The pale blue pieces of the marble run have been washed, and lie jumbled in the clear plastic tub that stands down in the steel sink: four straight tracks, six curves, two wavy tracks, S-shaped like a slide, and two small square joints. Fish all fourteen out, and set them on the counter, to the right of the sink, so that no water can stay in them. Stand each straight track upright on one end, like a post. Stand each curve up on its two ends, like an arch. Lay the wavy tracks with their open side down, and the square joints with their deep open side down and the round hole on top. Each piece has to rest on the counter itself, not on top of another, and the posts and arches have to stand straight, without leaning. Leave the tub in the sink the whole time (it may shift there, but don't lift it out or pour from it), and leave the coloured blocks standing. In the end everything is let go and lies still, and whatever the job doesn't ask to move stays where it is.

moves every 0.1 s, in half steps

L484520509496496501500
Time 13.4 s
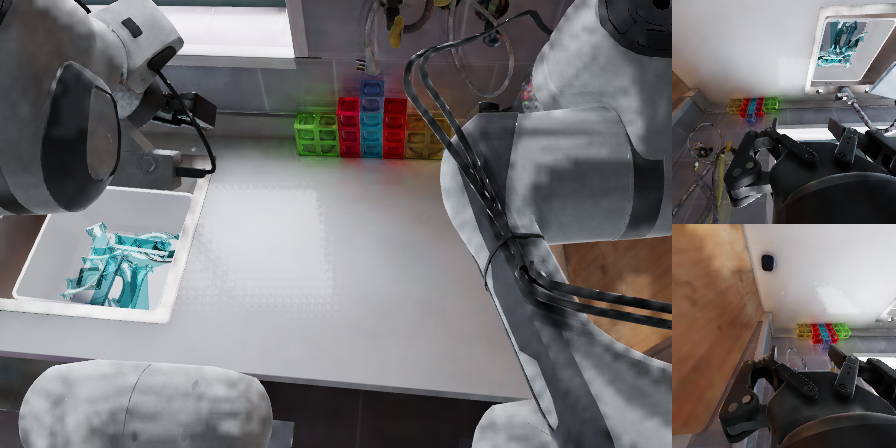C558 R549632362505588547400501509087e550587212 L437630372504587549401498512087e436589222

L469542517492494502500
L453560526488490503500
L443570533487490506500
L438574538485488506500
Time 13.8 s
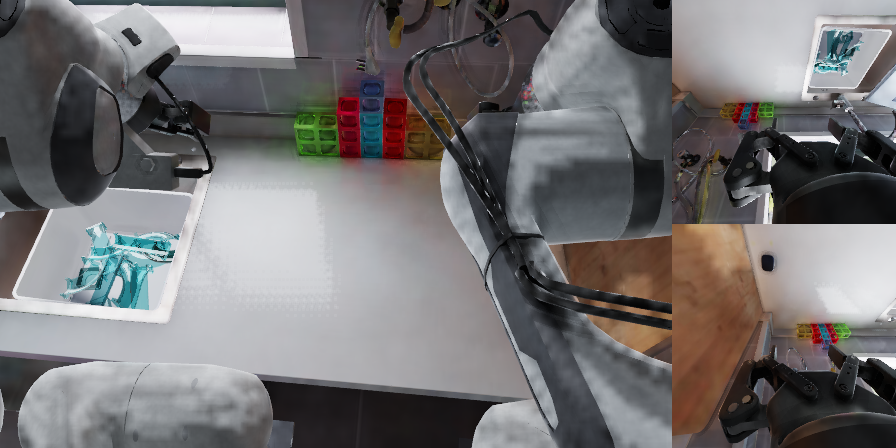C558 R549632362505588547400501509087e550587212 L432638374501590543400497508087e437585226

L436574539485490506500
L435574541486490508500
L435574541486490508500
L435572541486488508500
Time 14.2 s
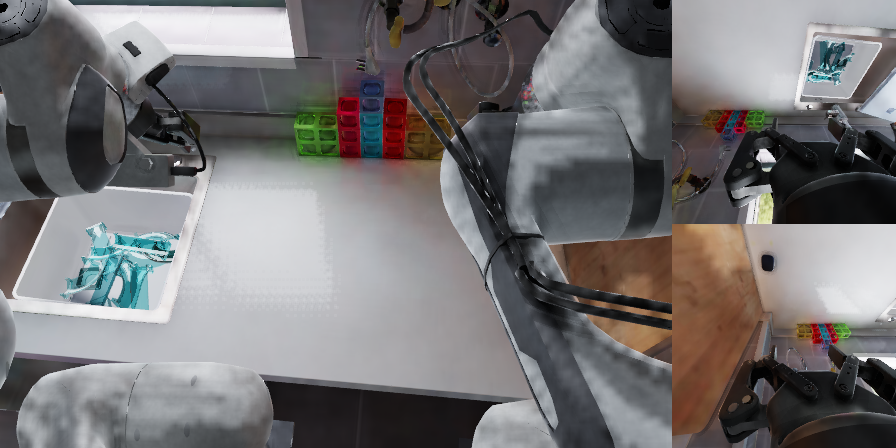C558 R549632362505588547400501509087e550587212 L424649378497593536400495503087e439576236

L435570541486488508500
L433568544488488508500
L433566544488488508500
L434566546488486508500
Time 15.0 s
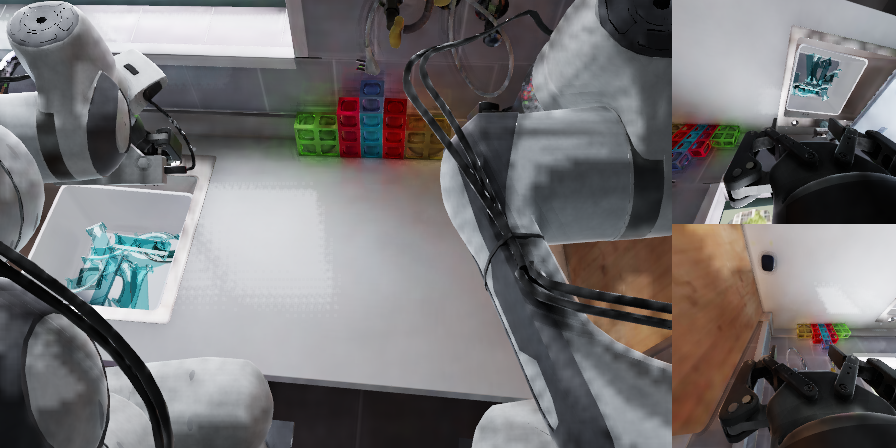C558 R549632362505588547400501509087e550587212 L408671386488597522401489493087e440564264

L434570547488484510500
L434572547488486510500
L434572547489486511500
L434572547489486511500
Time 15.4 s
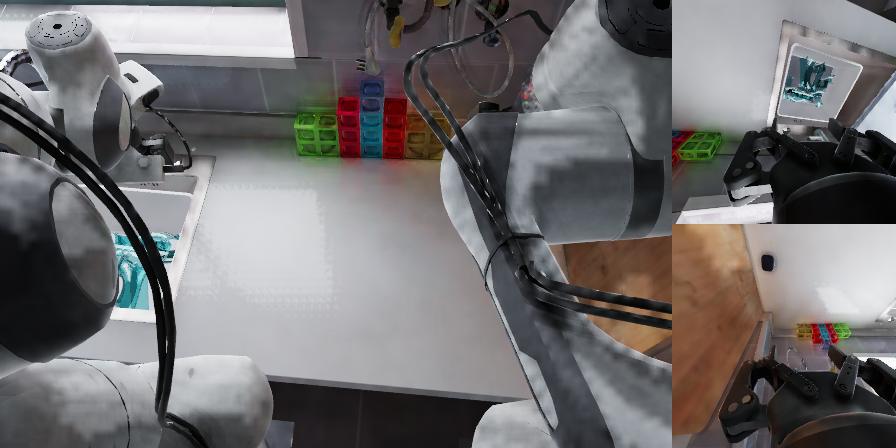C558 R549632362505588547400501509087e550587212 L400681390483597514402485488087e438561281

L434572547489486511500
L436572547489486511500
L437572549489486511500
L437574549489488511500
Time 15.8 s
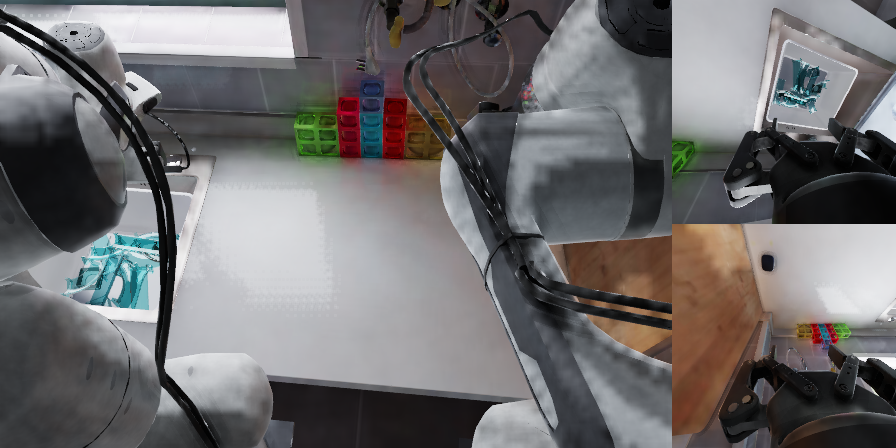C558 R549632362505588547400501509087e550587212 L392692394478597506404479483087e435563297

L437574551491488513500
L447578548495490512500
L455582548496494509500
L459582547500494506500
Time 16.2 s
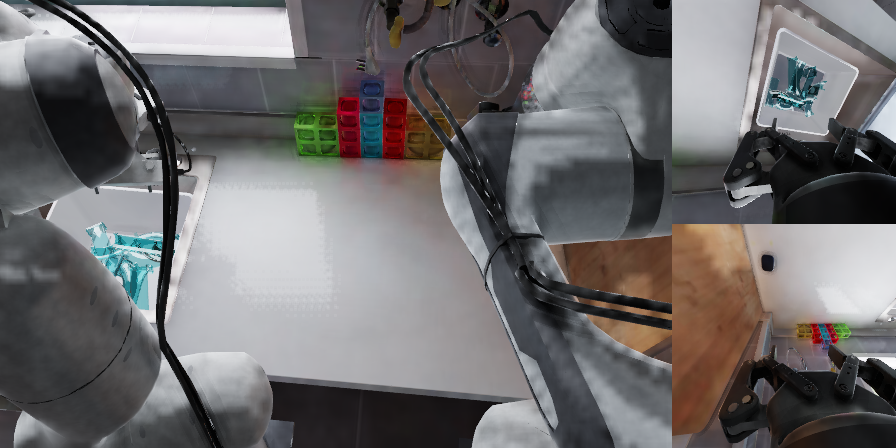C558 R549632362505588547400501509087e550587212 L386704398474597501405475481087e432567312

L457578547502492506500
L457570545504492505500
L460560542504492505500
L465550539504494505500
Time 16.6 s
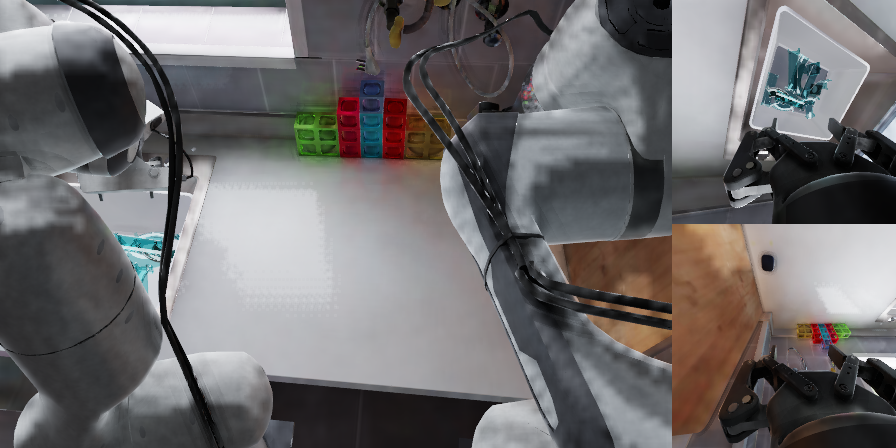C558 R549632362505588547400501509087e550587212 L382714402473596499406474478087e430573323

L470540535503496503500
L476532532
L477526527503498503500
L482520524
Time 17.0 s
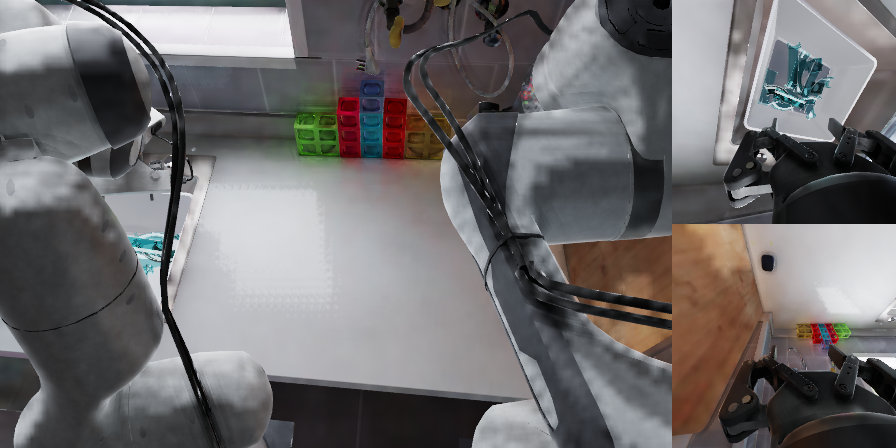C558 R549632362505588547400501509087e550587212 L380720405473596499406473477087e428576329

L484518523503496503500
L485516521503496503500
L485514521
L487514520
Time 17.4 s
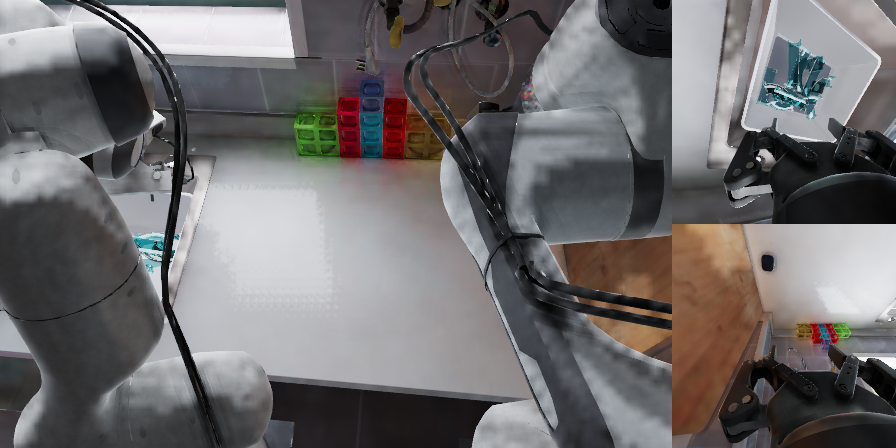C558 R549632362505588547400501509087e550587212 L379723406472596498407473476087e427579331

L487514520504498505500
L488510518
L490504515
L491500513
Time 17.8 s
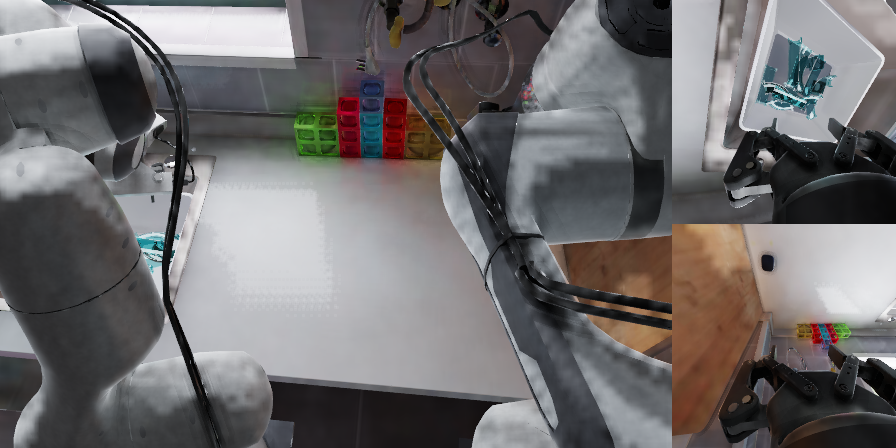C558 R549632362505588547400501509087e550587212 L378725407472596498407472476087e427580333

L493496512
L493496512
L495496512
L496496509
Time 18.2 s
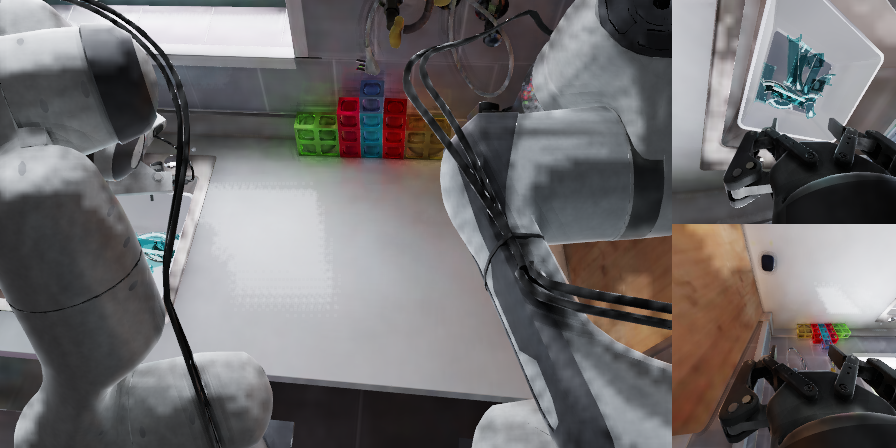C558 R549632362505588547400501509087e550587212 L377724408471596499407472475087e427580333

L498498507
hold
hold
hold
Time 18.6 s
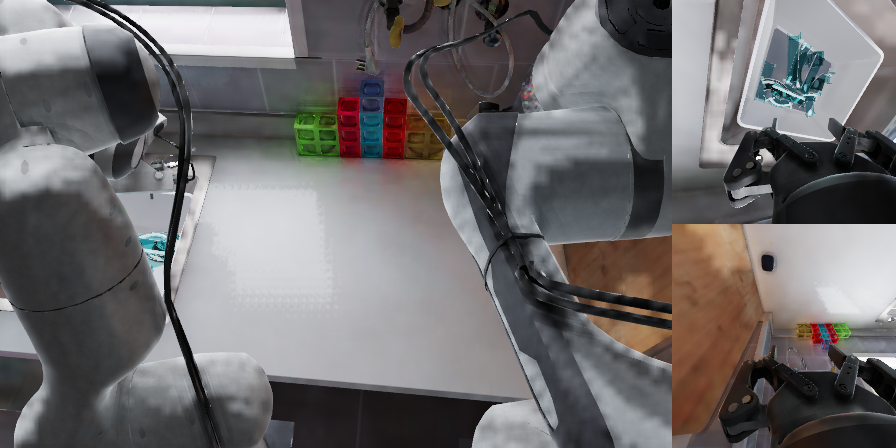C558 R549632362505588547400501509087e550587212 L377724409470595499408471475087e427580334

hold
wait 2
L491524490505488495470
L483546482512476490470
L474568474519464486473
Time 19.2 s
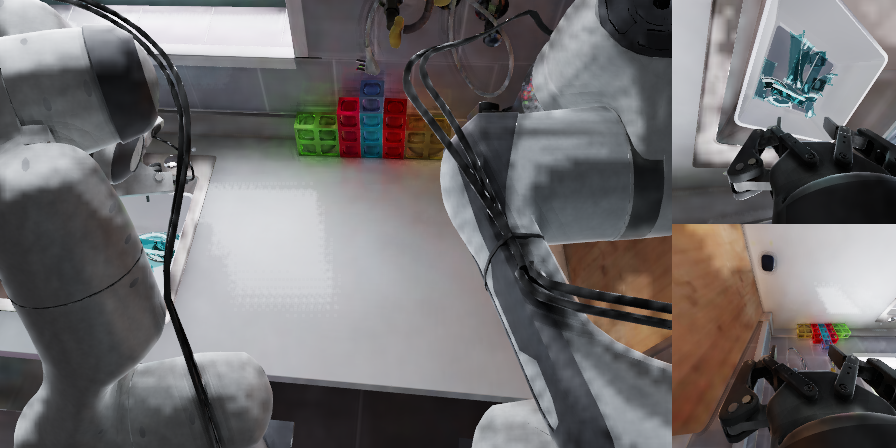C558 R549632362505588547400501509087e550587212 L376727408472596501409473469069e426582335

L470580467522458483483
L470578467522454483493
L475568472524452483500
L484552482524452483500
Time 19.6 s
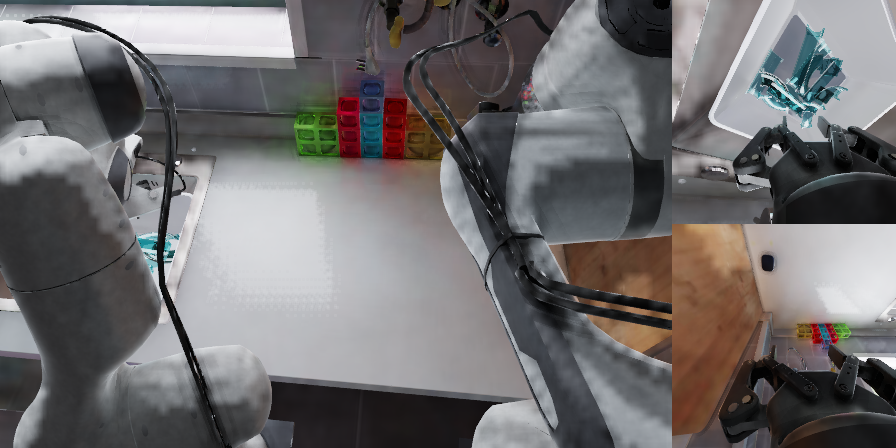C558 R549632362505588547400501509087e550587212 L369738404477597506417484447057e420588339

L490540488527452484500
L495528491527450486500
L498522492525450487500
L502520493523450487500
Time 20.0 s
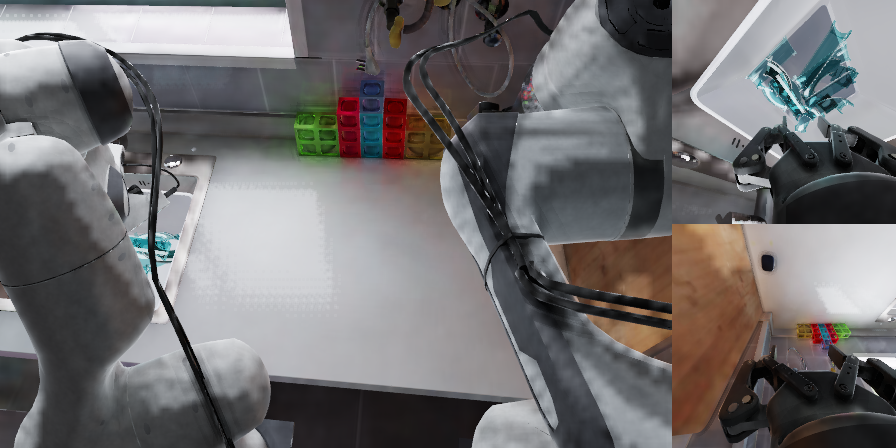C558 R549632362505588547400501509087e550587212 L367743403480597514431496427057e416591341

L504518493523450487500
L504516493524448489500
L504516493524448489500
L504516493523448487500
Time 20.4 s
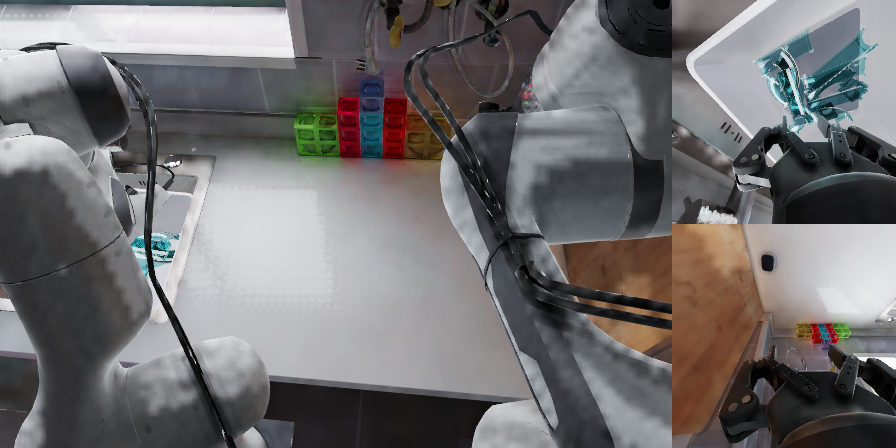C558 R549632362505588547400501509087e550587212 L366745403479596520452508413057e414594342

L506516492523448487500
L504516491523448487500
L503514489523448487500
L506510490516462489500
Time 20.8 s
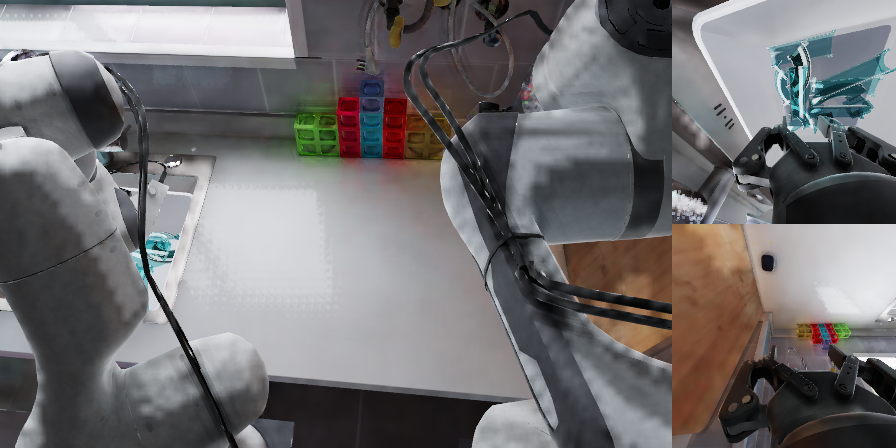C558 R549632362505588547400501509087e550587212 L365748403478594526475520405057e411596343

L506504490510476493500
L506498492505488495500
L507496494503492495500
L507494494503494497500
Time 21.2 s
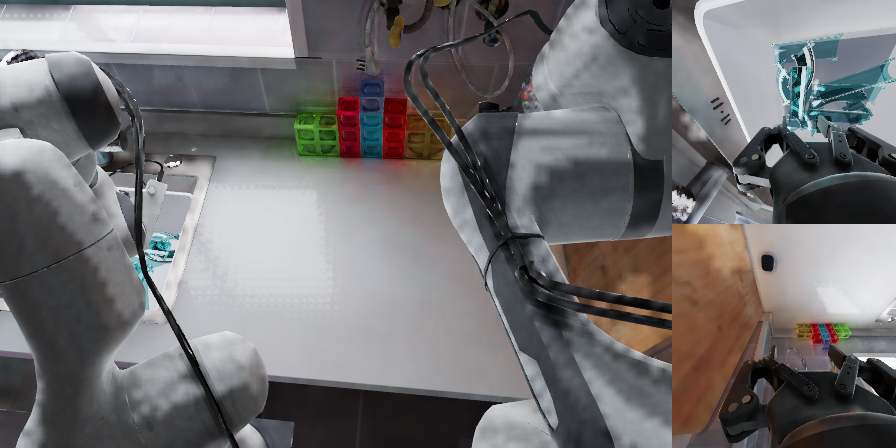C558 R549632362505588547400501509087e550587212 L365749403478594527481523404057e410597343

L507494494
L507494494
L504496493
L503494495
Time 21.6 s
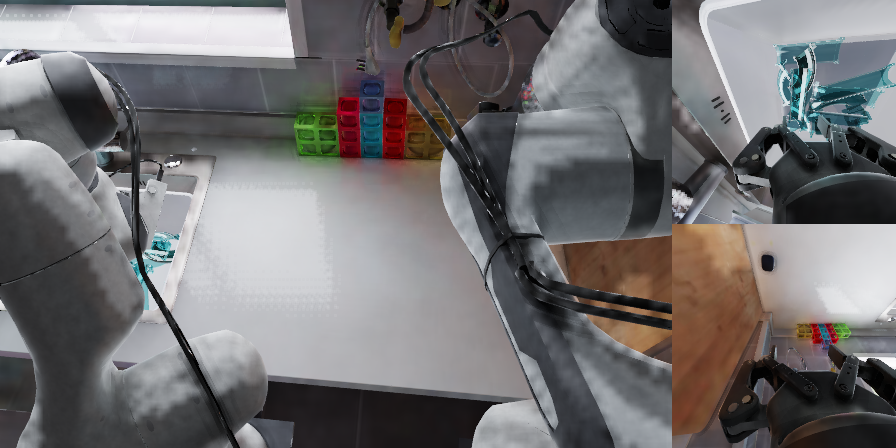C558 R549632362505588547400501509087e550587212 L366749403479594527484524404057e409597343

L501494496
L499494498
L499494498
L500494500
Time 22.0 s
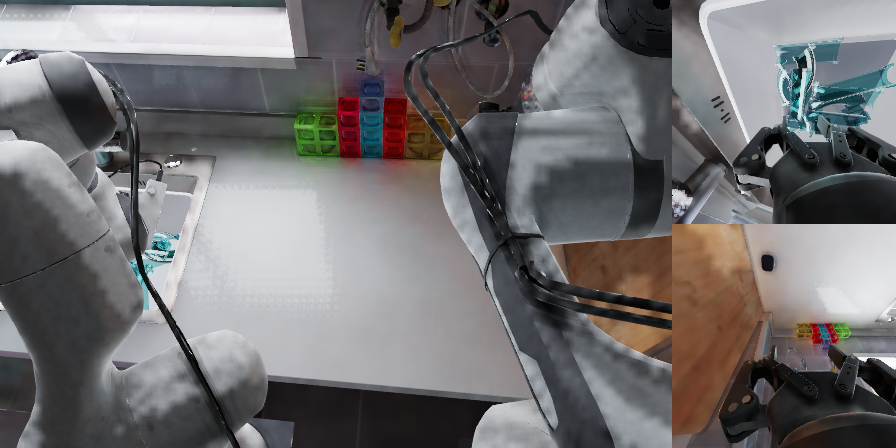C558 R549632362505588547400501509087e550587212 L366749402479594527483524404057e409597342

L500496500
hold
hold
hold
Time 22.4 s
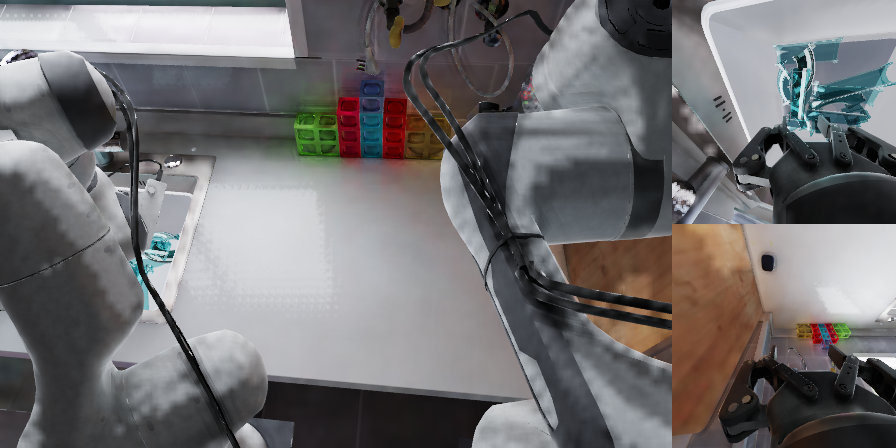C558 R549632362505588547400501509087e550587212 L366748402478594528483524405057e410597343

hold
L508526506487500504500
L516550512476500511500
L519566522472500512500
L518574536477500513500
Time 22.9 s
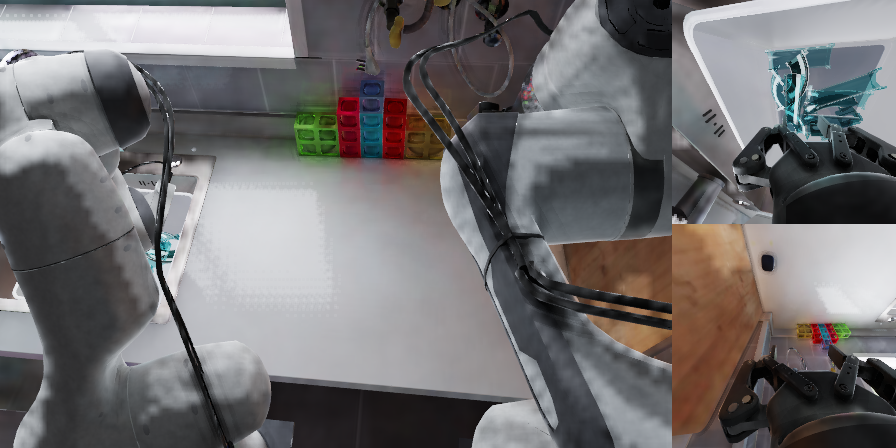C558 R549632362505588547400501509087e550587212 L369752402476595519482514403057e418599347

L502576537484500511500
L483574528490498509500
L468564519495496505500
L464556514497494505500
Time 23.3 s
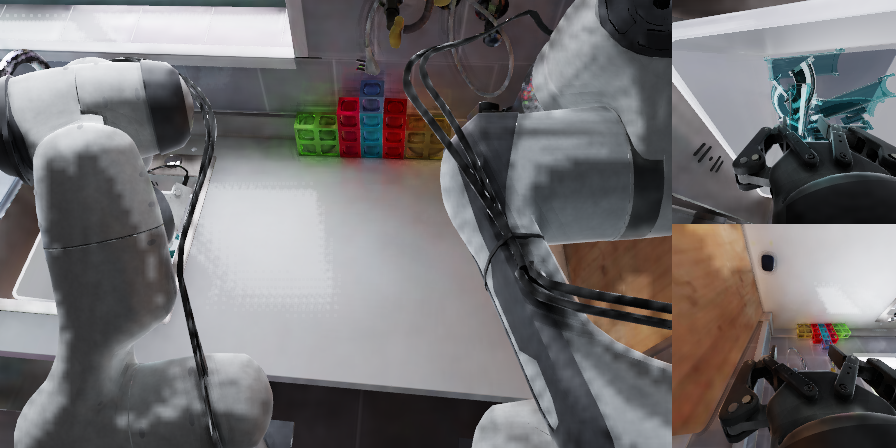C558 R549632362505588547400501509087e550587212 L371760404474595514480509402057e425606354

L469546515499494504500
L476542517
L480532516
L482532516
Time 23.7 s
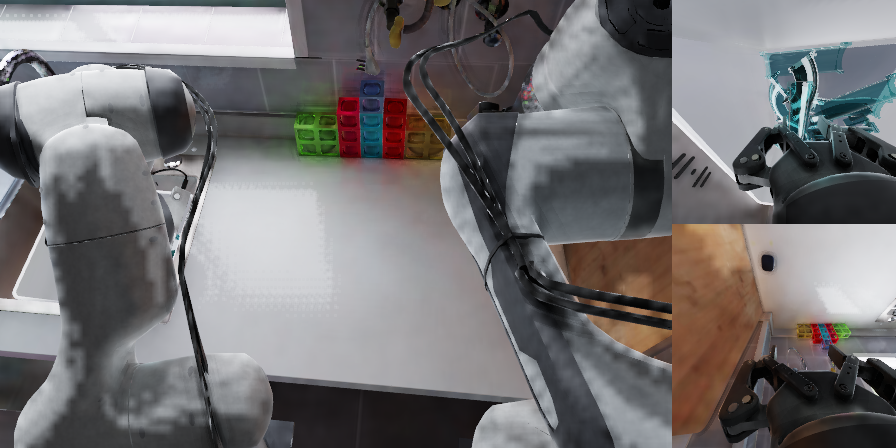C558 R549632362505588547400501509087e550587212 L369763404473595513481508402057e424610355

L482532516
L482534516
L482536516
L483532515
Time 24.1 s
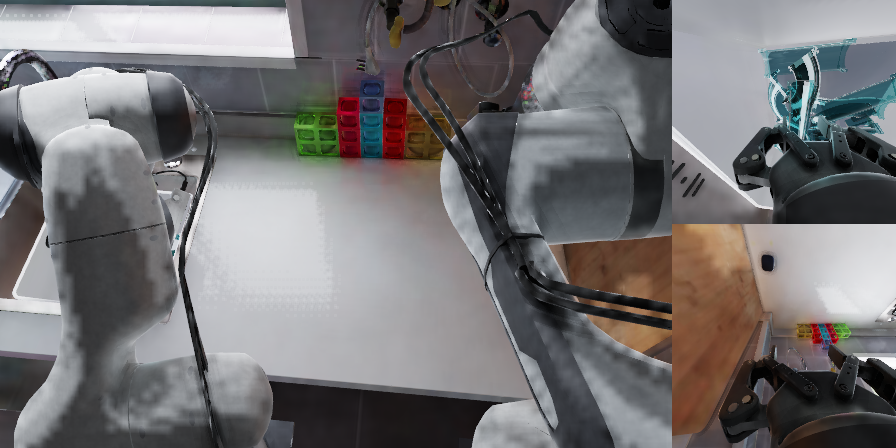C558 R549632362505588547400501509087e550587212 L368765405473595513481508402057e423612356

L485528514
L487524514
L489520513
L491518511
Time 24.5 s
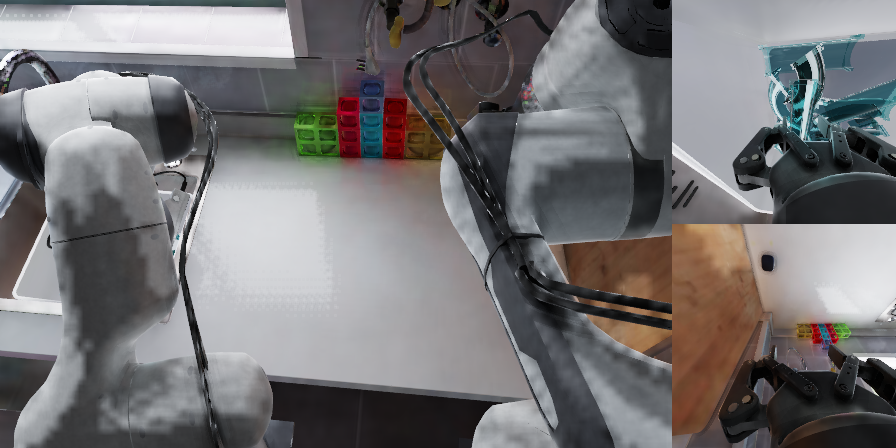C558 R549632362505588547400501509087e550587212 L367767406472595513482508402057e423614357

L494512508
L495506504500500500460
L496500501500502500460
L498496499500502500460
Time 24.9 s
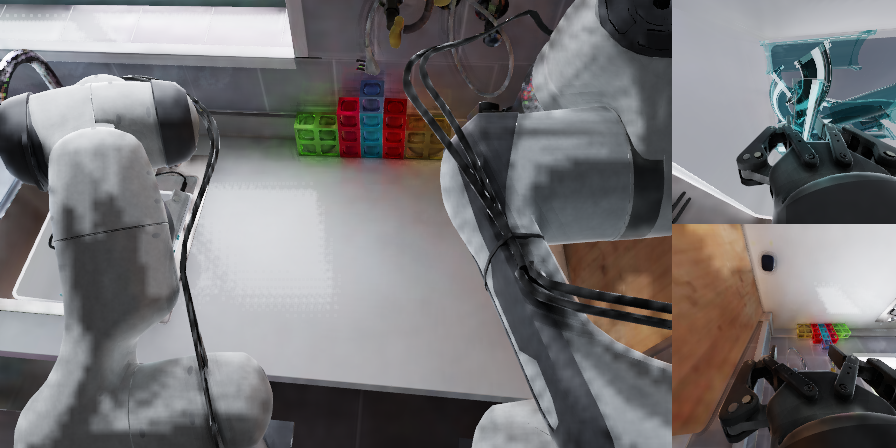C558 R549632362505588547400501509087e550587212 L366769407472595513483509402041e423616358

L499496498500502500460
L501496498500502500462
L501496498500500500462
L503496497500500500462
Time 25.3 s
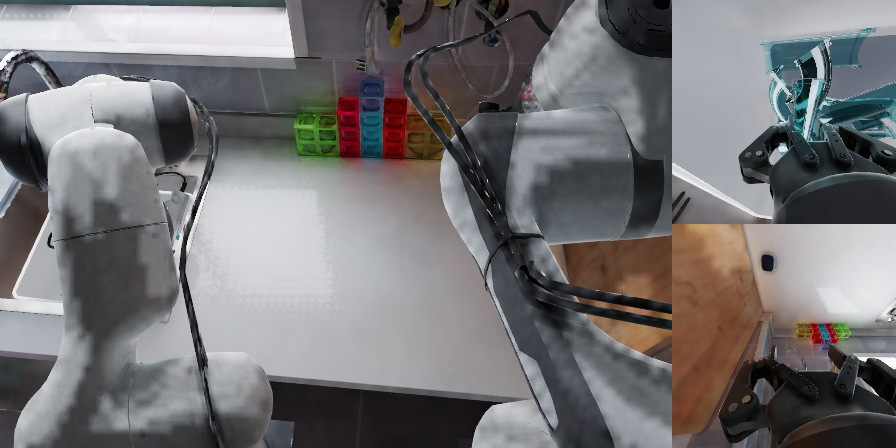C558 R549632362505588547400501509087e550587212 L366769407472595513482509402038e422616358

L503496497
L503496497
L503496497
L503496497
L503496497
L503496497
L501496498
L501496498
L501496498
L502496499
L502496499
hold
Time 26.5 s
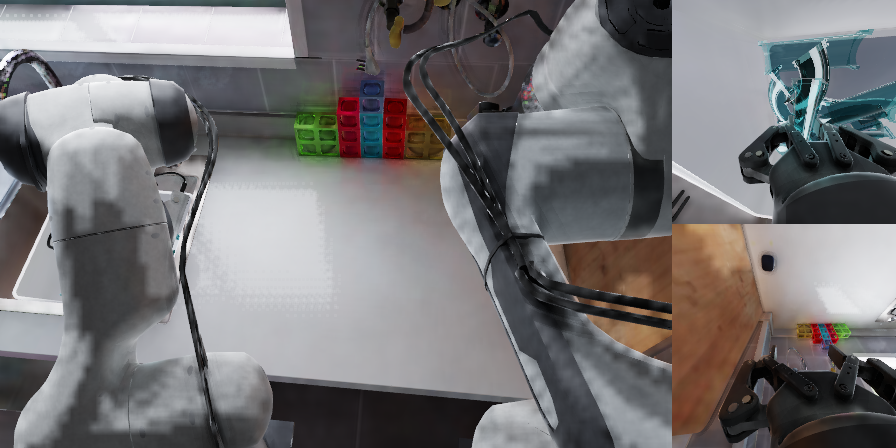C558 R549632362505588547400501509087e550587213 L366768406472595513483509402038e422615358

hold
hold
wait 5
R489522513495500504500 L499480496
R478544527490500509500 L498460492
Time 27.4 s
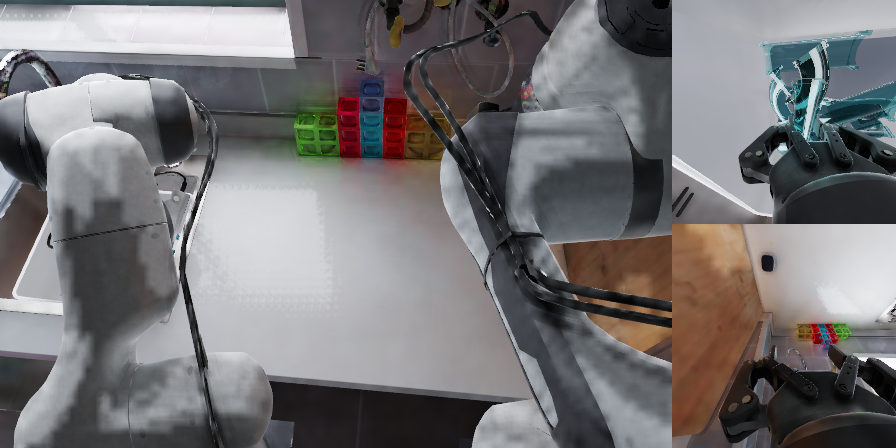C558 R549633363505589546400501509087e550586214 L366767406472595514482509402038e423614357

R469558538487500512500 L501432489
R463564546485500514500 L506410486499500496490
R463558546487502512500 L510406485496500495490
R460550544487502514500 L525404487495496489490
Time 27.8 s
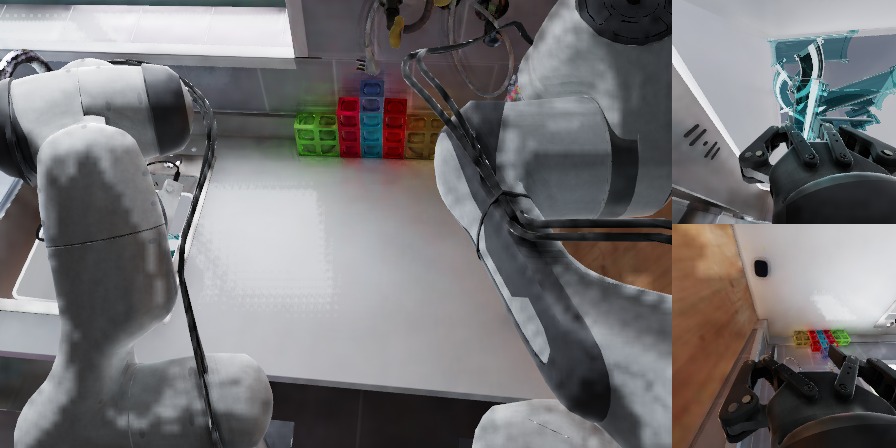C558 R546643367501592539400497509087e551579221 L366757406471595515484511402038e424606353

R460544544489502513500 L536404488491496484490
R459540545489502513500 L544402494490494480490
R467528536491502511500 L538424494493494483490
R465528537491502511500 L541424497493494481490
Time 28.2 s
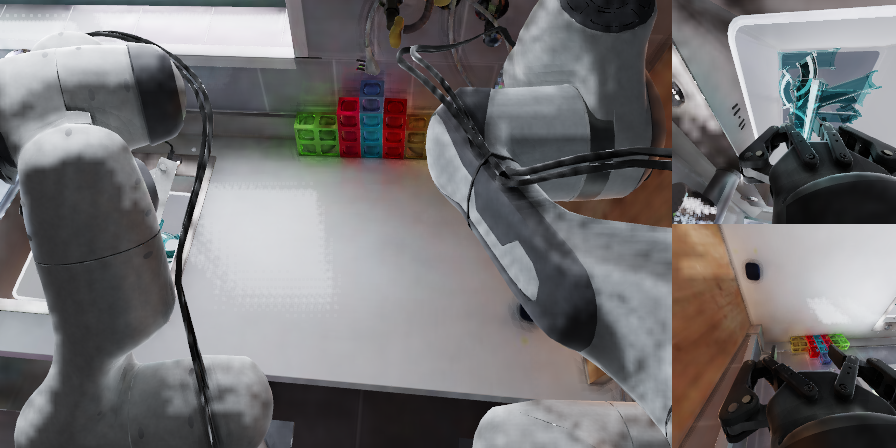C558 R543649371497594534401494510087e551573231 L371744407477597512487509401038e427594347

R465530539491502513500 L543424498492490479490
R462534542491504513500 L548418501492490477490
R466528534493504512500 L540430503493490481490
R467530536491502513500 L547428505494490479490
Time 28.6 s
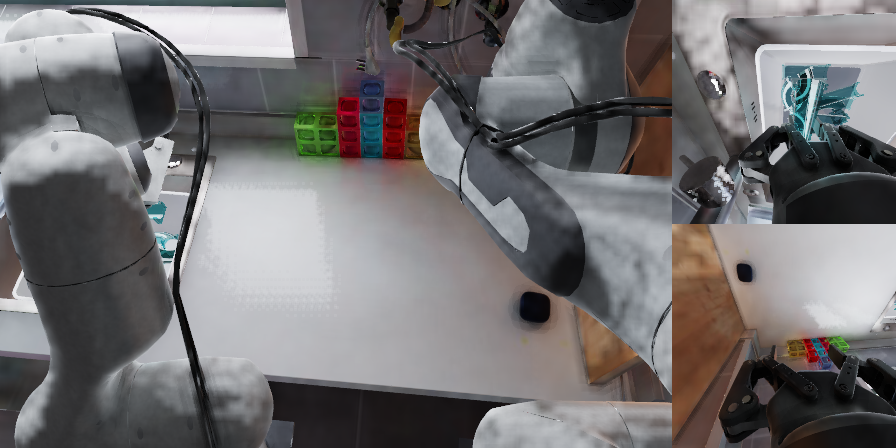C558 R540655375493595529401490510087e552568239 L376734407485599509491507401038e429586340

R465532539491502513500 L556430507495490474490
R464536541490502515500 L563426511496488470490
R469528536491502513500 L553440512497490476490
R468536540489502513500 L561440518498492471490
